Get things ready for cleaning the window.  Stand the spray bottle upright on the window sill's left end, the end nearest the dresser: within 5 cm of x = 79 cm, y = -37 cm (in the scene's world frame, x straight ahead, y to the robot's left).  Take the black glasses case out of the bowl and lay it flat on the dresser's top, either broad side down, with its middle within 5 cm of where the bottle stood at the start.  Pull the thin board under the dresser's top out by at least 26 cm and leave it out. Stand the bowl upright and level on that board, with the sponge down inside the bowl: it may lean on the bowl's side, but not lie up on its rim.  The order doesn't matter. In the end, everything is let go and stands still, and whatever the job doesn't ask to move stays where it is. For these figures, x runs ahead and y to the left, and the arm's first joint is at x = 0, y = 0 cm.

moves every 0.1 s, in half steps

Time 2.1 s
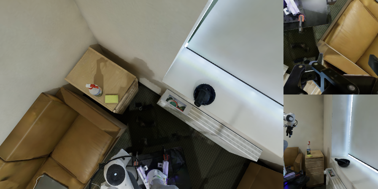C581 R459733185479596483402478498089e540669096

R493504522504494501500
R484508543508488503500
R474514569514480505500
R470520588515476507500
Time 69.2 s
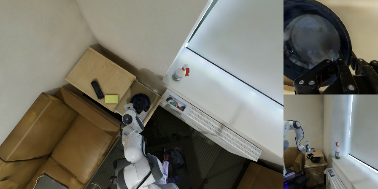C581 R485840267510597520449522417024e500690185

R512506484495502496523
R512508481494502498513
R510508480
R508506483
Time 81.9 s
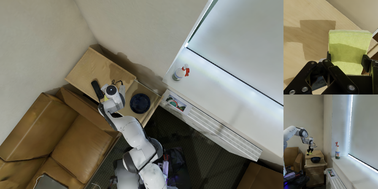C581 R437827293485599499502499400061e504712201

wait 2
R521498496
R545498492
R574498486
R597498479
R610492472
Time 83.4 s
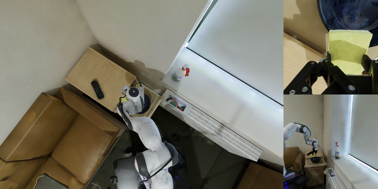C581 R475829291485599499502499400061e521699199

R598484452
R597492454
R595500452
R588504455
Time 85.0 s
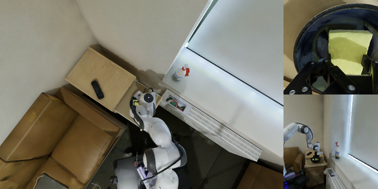C581 R497844283484599498502499400061e530701201

R504518498
R504514498501500498519
R502510497501500498519
R501506498501498498519
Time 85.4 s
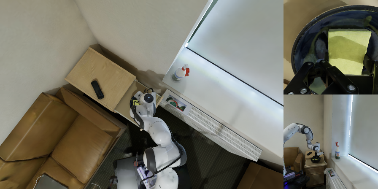C581 R498846283484599498502499400074e531702202

R501504498501498498511
hold
hold
R502502497
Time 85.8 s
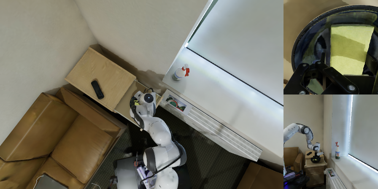C581 R498846284484599499502499400080e531702202

R501502496
R501500496
R501500496
R501500496
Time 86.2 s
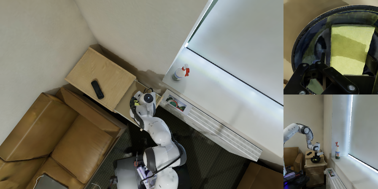C581 R498846284485599499503499400080e531702202

R501500496
R501500496
hold
hold
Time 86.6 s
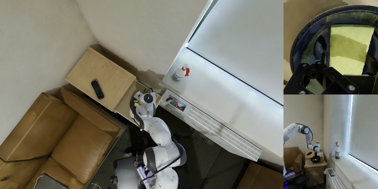C581 R498847283485599499503499400080e531702202

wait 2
R503474500
R504452501
R508412493
R509380482
R513360454497502500505
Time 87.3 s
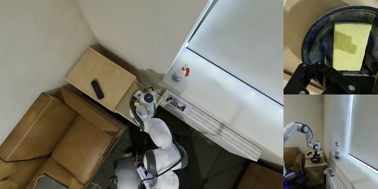C581 R498838285485599501503502400081e531697198

R514352430496502499505
R514354410494502501507
R511358397494502501500
R508398415493502502500
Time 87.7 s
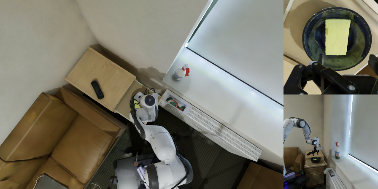C581 R500820279486599502503502400089e532684188

R506436436495502504500
R503468457495502504500
R499490472494500505500
R496496482494500505500
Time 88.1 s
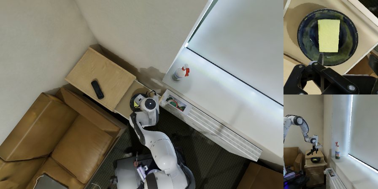C581 R501813272487599501502501400089e532677180

R494494488495500506500
R495492491
R496492495
R500492497
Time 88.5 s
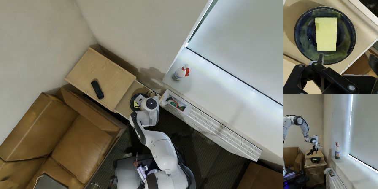C581 R500813271485599499502500400089e532677180

R500494497
R500496500
hold
hold
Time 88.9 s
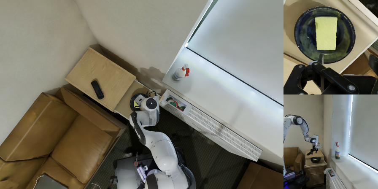C581 R500812271485599499502500400089e532677179

hold
hold
hold
hold
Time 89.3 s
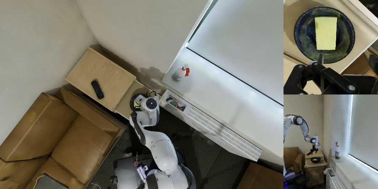C581 R500812271485599499502499400089e532677179

hold
hold
hold
hold
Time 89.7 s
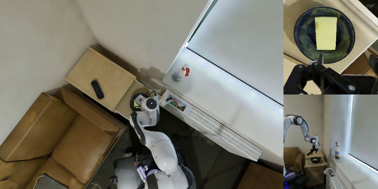C581 R500812271485599499502499400089e532677179

hold
hold
hold
hold
